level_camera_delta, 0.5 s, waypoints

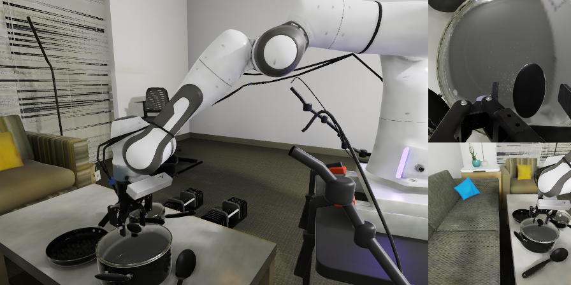R -249 443 746, 0 100 0, -62 0 -79, 70. Camera 596, 0 22 97, 100 0 0

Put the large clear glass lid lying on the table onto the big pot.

R502498501500500499499
